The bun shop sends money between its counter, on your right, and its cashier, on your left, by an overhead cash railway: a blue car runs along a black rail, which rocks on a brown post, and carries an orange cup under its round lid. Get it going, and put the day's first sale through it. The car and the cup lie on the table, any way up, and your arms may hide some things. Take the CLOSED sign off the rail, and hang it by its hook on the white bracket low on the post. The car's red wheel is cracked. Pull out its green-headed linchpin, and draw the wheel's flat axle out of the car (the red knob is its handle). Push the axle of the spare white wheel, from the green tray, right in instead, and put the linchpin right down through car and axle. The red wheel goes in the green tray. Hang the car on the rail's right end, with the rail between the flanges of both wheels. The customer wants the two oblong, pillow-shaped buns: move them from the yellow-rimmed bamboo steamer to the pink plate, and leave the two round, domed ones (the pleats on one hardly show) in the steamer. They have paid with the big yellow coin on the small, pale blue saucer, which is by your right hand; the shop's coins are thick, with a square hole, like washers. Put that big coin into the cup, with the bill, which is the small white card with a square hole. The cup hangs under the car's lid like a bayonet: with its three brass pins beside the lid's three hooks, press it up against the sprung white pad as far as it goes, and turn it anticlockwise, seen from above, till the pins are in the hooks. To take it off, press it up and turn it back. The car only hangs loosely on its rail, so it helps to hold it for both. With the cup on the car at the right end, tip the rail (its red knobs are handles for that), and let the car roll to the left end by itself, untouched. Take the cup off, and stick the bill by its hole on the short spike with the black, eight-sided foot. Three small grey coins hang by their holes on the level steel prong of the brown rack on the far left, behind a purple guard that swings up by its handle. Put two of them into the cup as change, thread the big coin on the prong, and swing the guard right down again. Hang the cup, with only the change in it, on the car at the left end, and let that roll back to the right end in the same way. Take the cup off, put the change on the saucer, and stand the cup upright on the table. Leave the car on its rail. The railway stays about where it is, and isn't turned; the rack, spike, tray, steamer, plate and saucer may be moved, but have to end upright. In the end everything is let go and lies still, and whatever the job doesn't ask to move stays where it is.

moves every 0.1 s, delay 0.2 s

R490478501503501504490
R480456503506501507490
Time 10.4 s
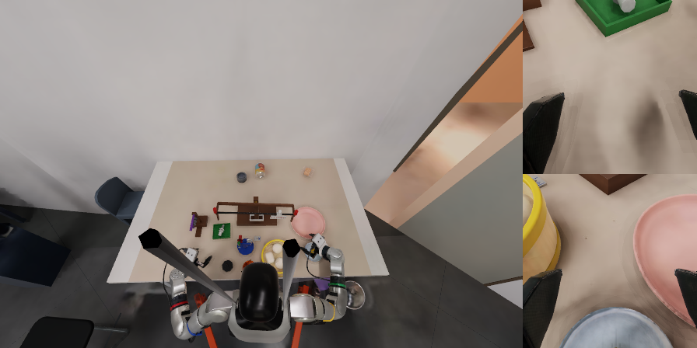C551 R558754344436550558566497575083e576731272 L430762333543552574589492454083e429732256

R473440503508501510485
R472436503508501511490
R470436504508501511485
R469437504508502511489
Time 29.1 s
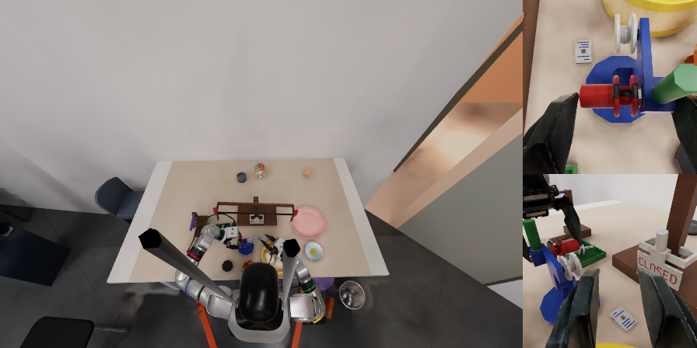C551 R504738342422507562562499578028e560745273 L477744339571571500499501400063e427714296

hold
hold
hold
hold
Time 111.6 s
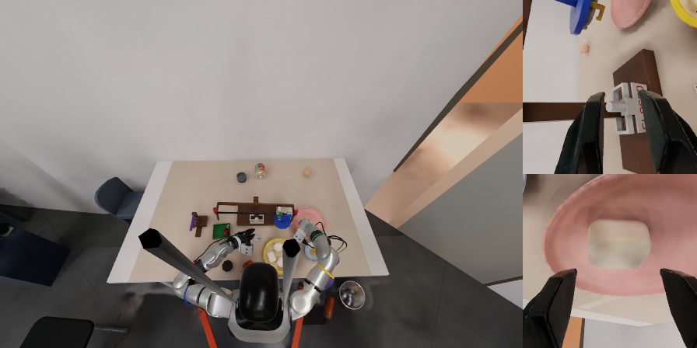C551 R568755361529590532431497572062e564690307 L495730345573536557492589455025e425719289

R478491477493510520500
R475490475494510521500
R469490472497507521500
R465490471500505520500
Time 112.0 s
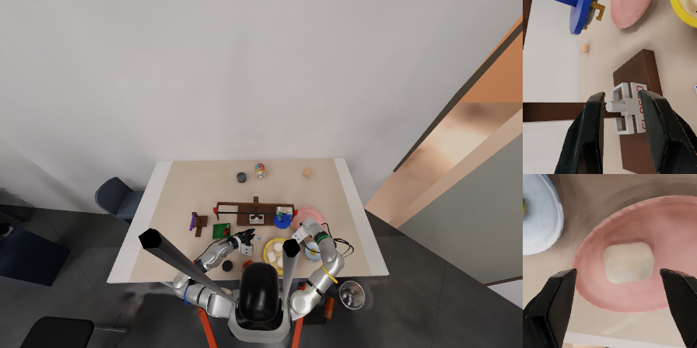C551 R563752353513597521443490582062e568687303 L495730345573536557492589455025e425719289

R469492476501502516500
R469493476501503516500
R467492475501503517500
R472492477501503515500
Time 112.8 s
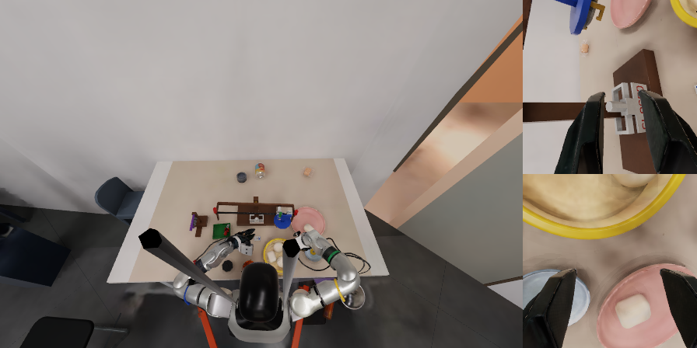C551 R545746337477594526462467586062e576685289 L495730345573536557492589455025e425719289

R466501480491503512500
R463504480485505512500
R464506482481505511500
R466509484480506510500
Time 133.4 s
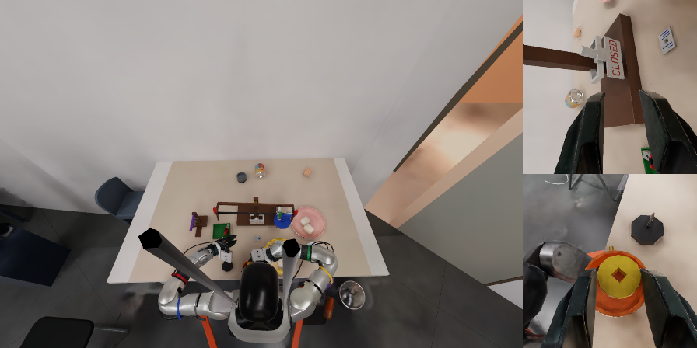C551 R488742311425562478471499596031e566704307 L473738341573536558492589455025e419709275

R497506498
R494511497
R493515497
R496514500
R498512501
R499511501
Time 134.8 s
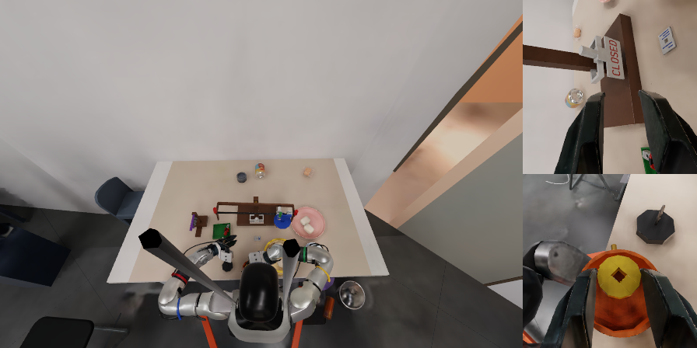C551 R485750309424561477471500596039e563709309 L473738341573536558492589455025e419709275

R501503499
R501503499
R501502499
R501502499
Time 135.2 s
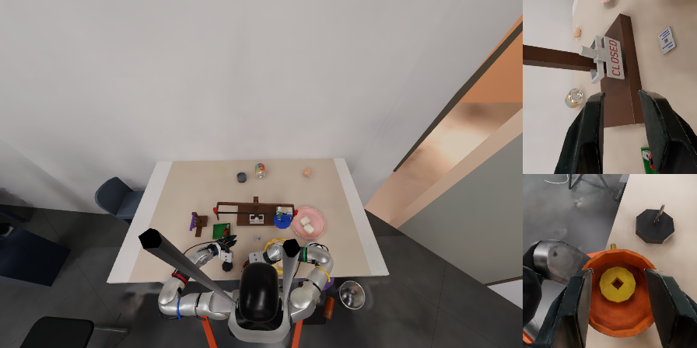C551 R485750309425562477471500596038e563709309 L473738341573536558492589455025e419709275

hold
hold
hold
hold
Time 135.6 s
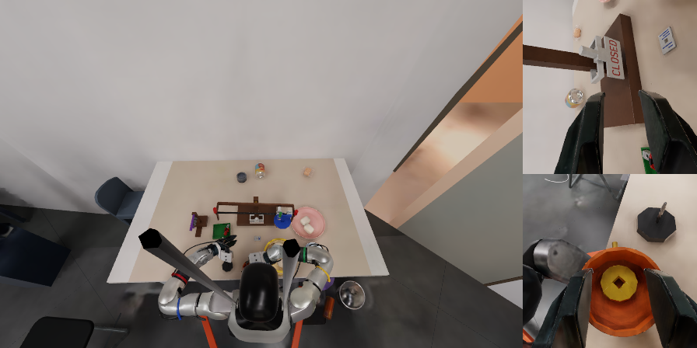C551 R486750309425562477470500595038e564708308 L473738341573536558492589455025e419709276

R504486502 L503505503493500500500
R509472504 L507510505487499499500
R509468503 L507511505486499498500
R505480500 L508518504481498498500
R500492498 L509518506479498498500
R499497499 L512520508476498497505
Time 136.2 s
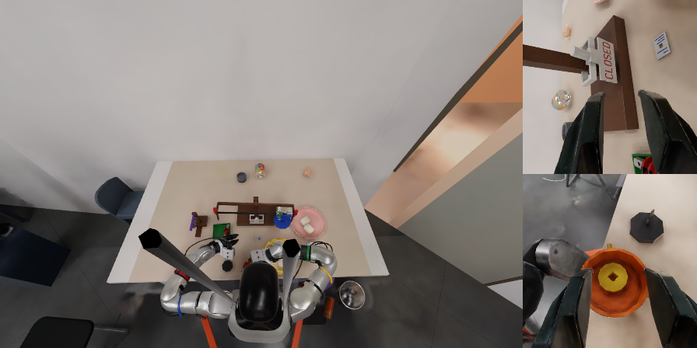C551 R488743311425562478471498596038e566704307 L475740342574543552493582443025e420712279

R500498500 L511521506475498497505
R500498500 L511522506475498497500
R500498501 L511521506476499498500
R500498501 L511521507476499498500
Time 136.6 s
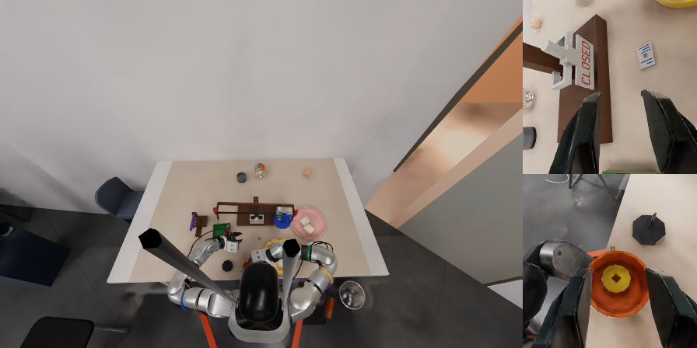C551 R488742310425562477470499596038e566703307 L480746346574553541497564423029e423717286

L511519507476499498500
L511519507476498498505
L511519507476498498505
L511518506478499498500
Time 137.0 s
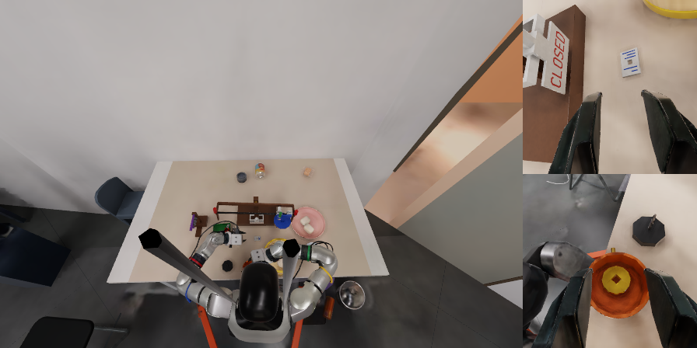C551 R488742310425562477471499596038e566703307 L484752348576560526500540408031e428721294

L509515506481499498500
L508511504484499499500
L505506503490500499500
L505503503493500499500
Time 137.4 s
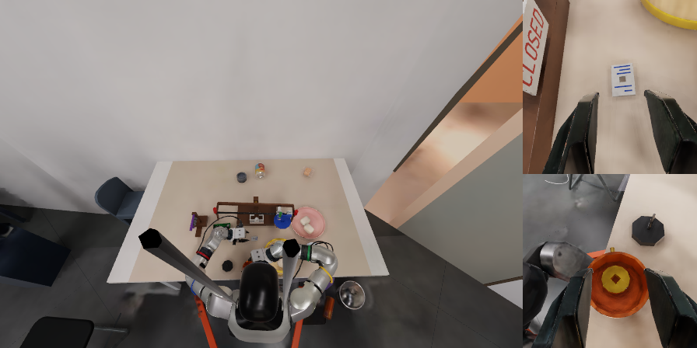C551 R488742310425562478471499596038e566703307 L487758350577563513503517402033e434724300

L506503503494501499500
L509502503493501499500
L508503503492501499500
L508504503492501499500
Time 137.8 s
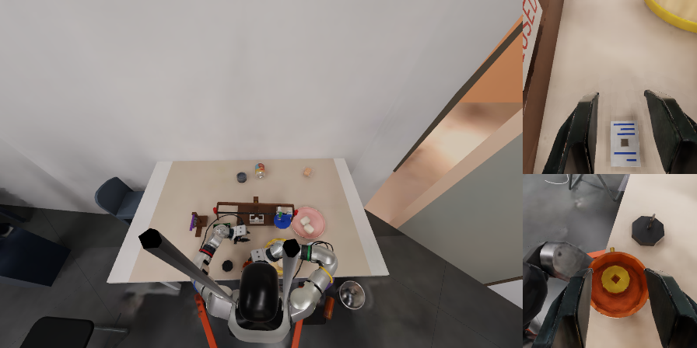C551 R488742310425562478471499596038e566703307 L488760351577563508504508400033e437725303

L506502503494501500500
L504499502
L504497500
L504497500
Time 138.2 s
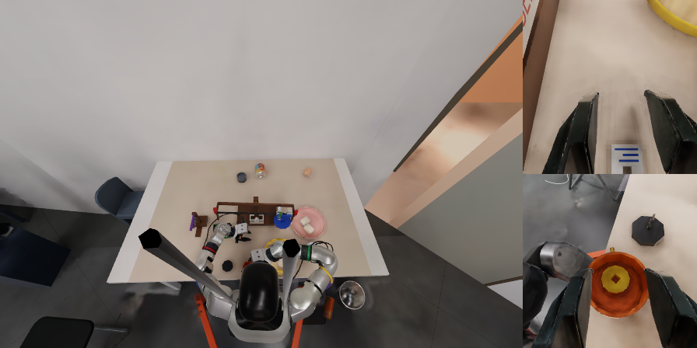C551 R488742310425562478471499596038e566703307 L489762352577563504505500400033e440725306

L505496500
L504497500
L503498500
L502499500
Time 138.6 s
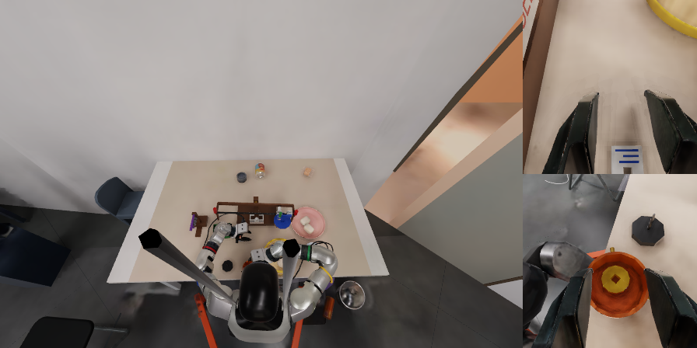C551 R488742310425562478471499596038e566703307 L490761352577563503504500400033e441725306

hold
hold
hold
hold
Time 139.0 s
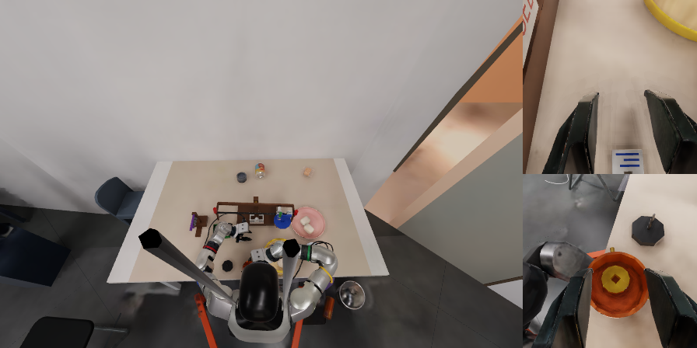C551 R488742310425562478471499596038e566703307 L490761352577563503504500400033e440724306

L488502496501500505500
L476504493502500511500
L468504491502500514500
L470505492501500512500
L476504495500500509500
L480502498499499505500
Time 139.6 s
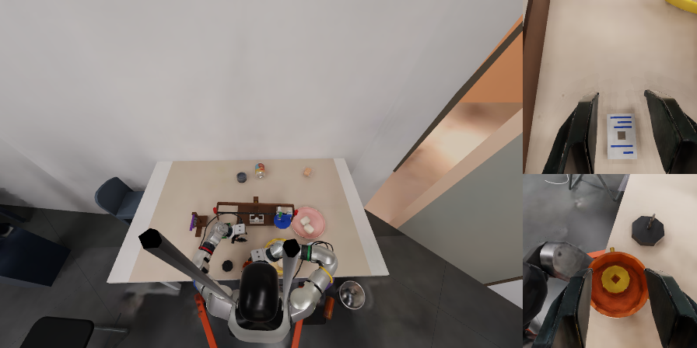C551 R488742310425562478471499596038e566703307 L481761351569572505503503400033e436722304

L482499500499499503500
L483497502499498501500
L485497503
L487497503
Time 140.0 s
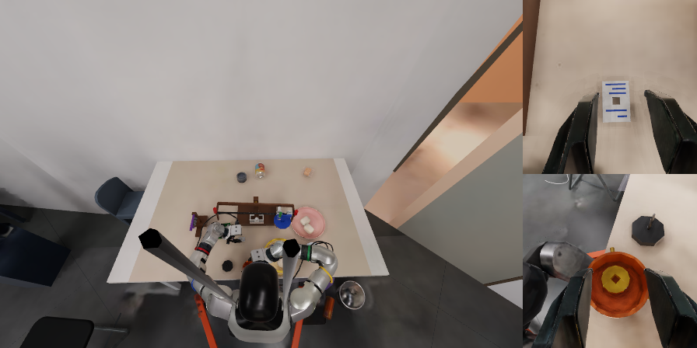C551 R488742310425562478471499596038e566703307 L476761350566575503503502400033e434720303

L488496503499498500500
L489496503
L489496503
L490497502
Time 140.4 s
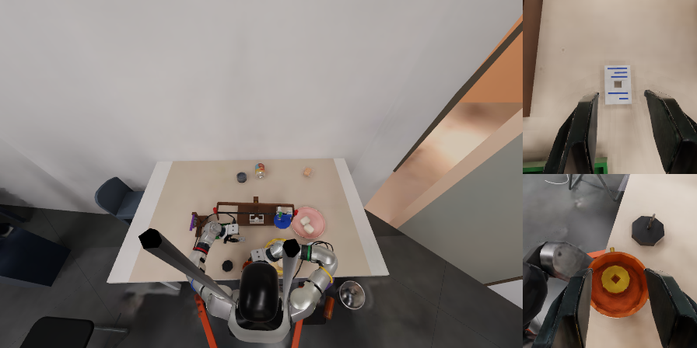C551 R488742310425562478471499596038e566703307 L472760350565576503504500400033e434719303

L493498502
L496498502
L497498502
L497498501
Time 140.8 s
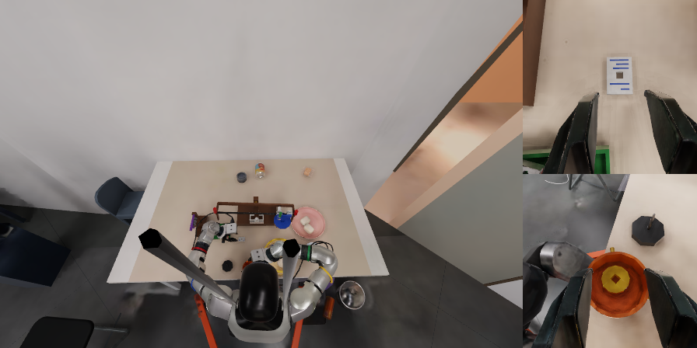C551 R488742310425562478471499596038e566703307 L471760351565576503504500400033e434719303

L497499501
L498499501
hold
hold
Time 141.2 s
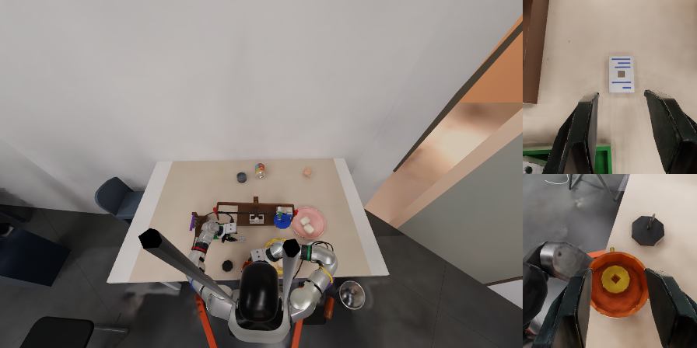C551 R488742310425562478471499596038e566703307 L470759351565576504505501400033e434719303

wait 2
L504508500499499500500
L508513500
L509516501
L507516500
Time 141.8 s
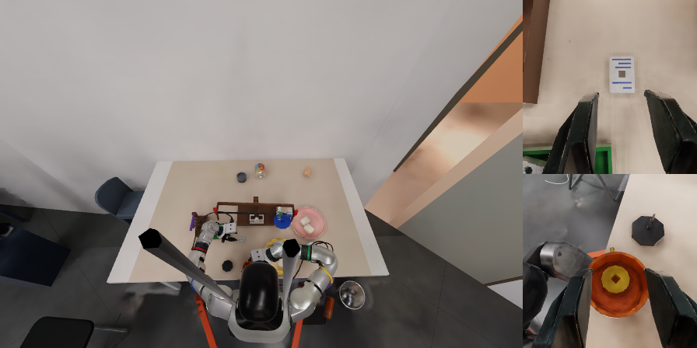C551 R488742310425562478471499596038e566703307 L471761351566575504505500400033e434719303

L505514500
L505512499
L506511499
L505510499
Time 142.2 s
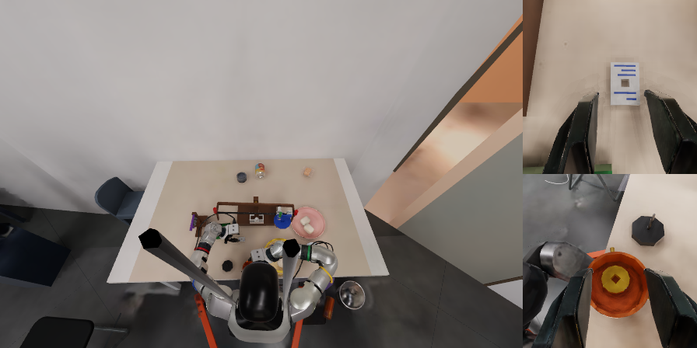C551 R488742310425562478471499596038e566703307 L474765351566575504506500400033e436721304

L506510499
L505509499
L503507498499501502466
L501505498499501502466
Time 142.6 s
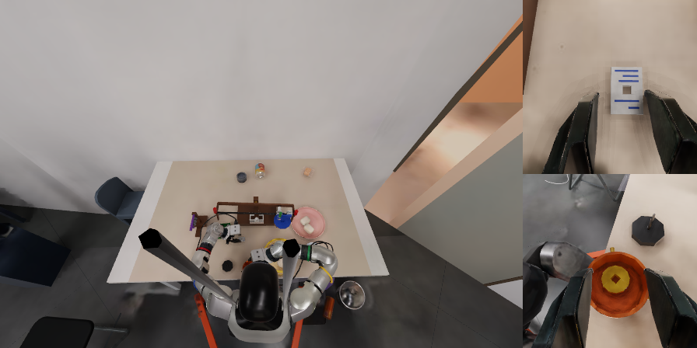C551 R488742310425562478471499596038e566703307 L476767352566575504506500400033e437722304

L501504498499500502478
L501505497499500501495
L501504497
L500504498
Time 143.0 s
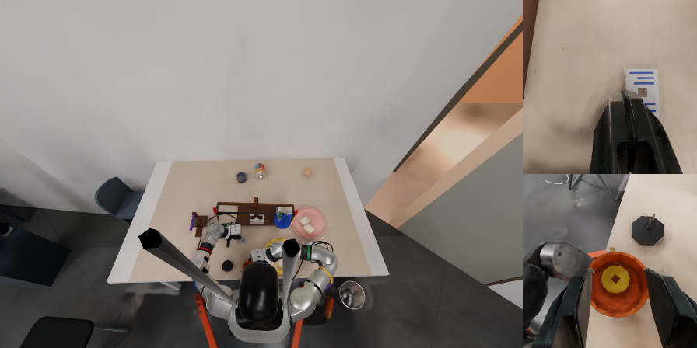C551 R488742310425562478471499596038e566703307 L476767352566575504506500400000e437723305

L500504498
L500504498
L500503498
L500503498
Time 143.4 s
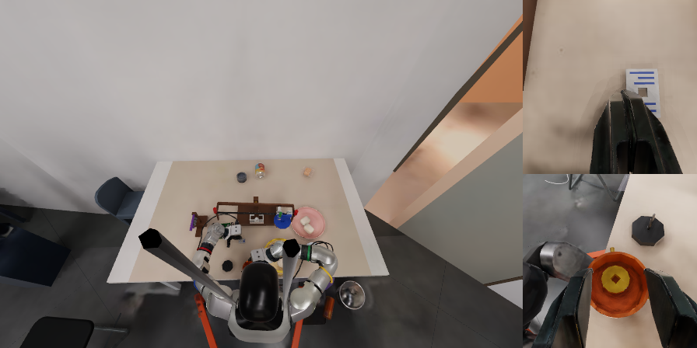C551 R488742310425562478471499596038e566703307 L476767352566575504506501400000e437723305

L500503498
L499503498
L499503498
L499503498
L499503499
L499503499499500501514
L499503499499500501513
L499503498499500501509
L499503498
L500503498
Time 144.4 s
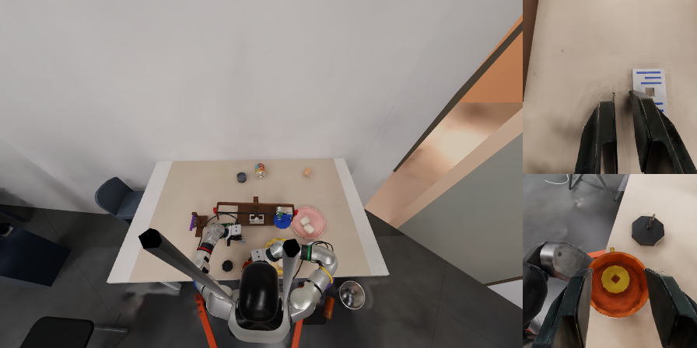C551 R488742310425562478471499596038e566703307 L476767352566575505506501400011e437723305

L499503498
L499503498499500501514
L499503498499500501514
L499503497498500501508
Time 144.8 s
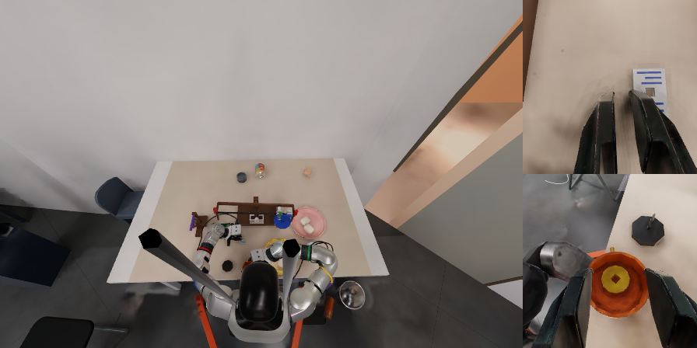C551 R488742310425562478471499596038e566703307 L476767352566575505506501400017e437723305

L499503497
L499503497
L499503497
L498502497499500500513
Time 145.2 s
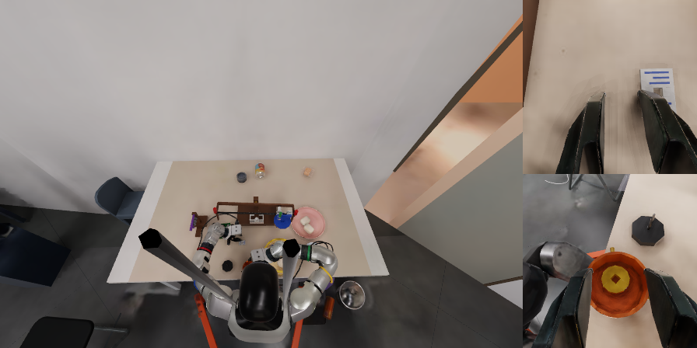C551 R488742310425562478471499596038e566703307 L476767352566575505506501400024e437723305

L497500497499500500513
L486486496499500500507
L474473496
L481475499
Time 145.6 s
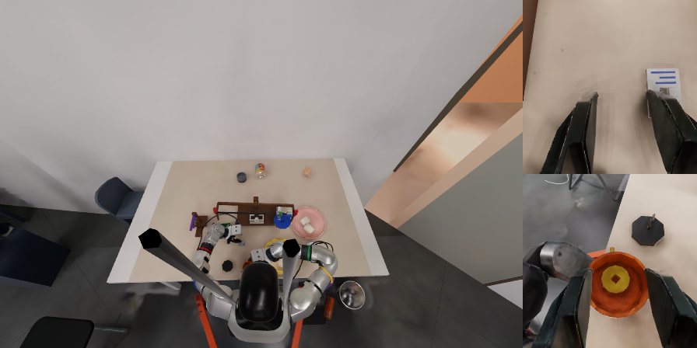C551 R488742310425562478471499596038e566703307 L475767351565576503506500400036e436722304

L495482503
L504489504502501498500
L503491505
L502492505
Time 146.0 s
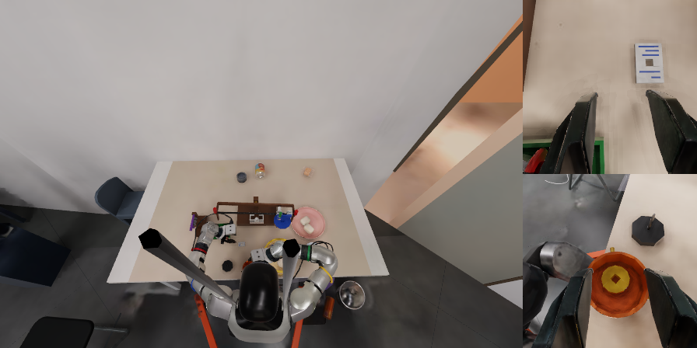C551 R488742310425562478471499596038e566703307 L469763350564577502506498400036e434719303

L502493504
L501494503
L501495503
L500497502
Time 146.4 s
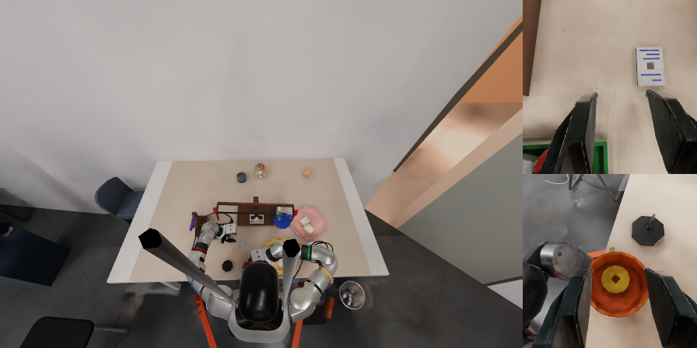C551 R488742310425562478471499596038e566703307 L469761350564577503506498400036e434719303

hold
hold
hold
L501499494500499504500
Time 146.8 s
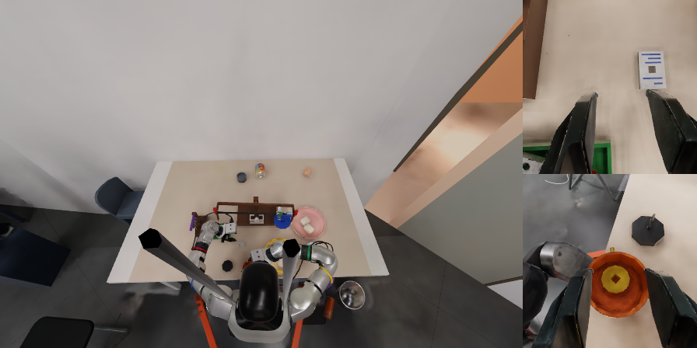C551 R488742310425562478471499596038e566703307 L470760351565576503506499400036e433718303

L503499490499499507500
L505499487499499508500
L506502490498499505500
L502503491499499505500
L502502492499499505500
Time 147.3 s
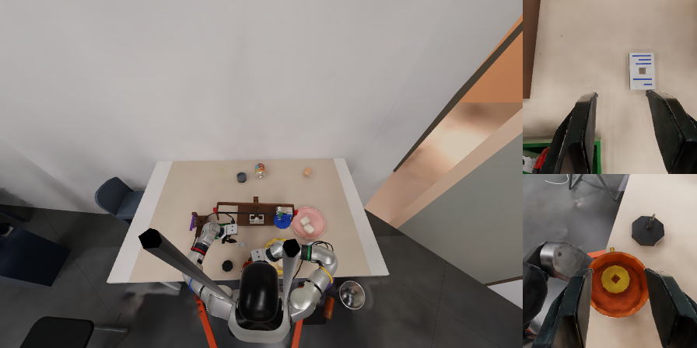C551 R488742310425562478471499596038e566703307 L470759348559581504507500400036e431717301

L502502491499499506500
L502502490499498506500
L502502490499499506500
L501502493499499504500
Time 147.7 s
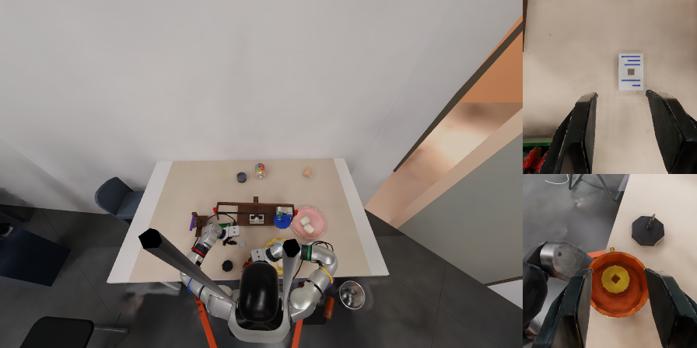C551 R488742310425562478471499596038e566703307 L471759345554584504508500400036e430716300

L501503496
L500502500
L499502500
L499502500
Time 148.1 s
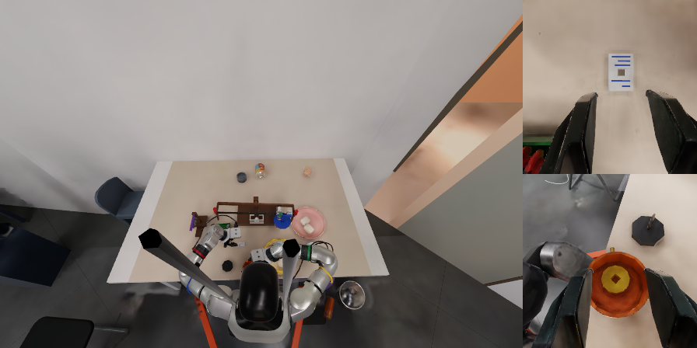C551 R488742310425562478471499596038e566703307 L472759344551586504509499400036e429715300

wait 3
L503509501
L506514501
L507516501
L506514501
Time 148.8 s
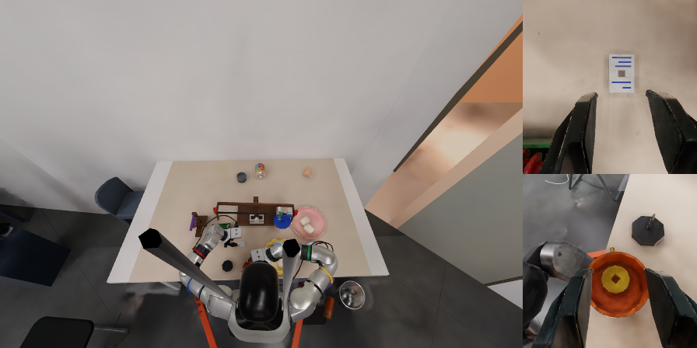C551 R488742310425562478471499596038e566703307 L473761344552586504509499400036e430716300

L505511501
L504510500
L504509500
L504508500
